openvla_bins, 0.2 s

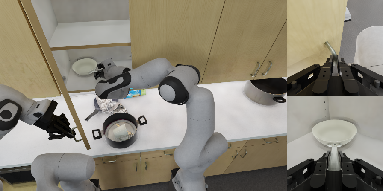R -295 -147 1195, -65 -12 75, 69 -51 52, 18. L -324 170 821, 64 57 52, -6 71 -71, 8. Camera 1149, 0 -71 -71

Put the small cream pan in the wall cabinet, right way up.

128 127 128 128 128 128 120 128 128 128 128 128 128 0
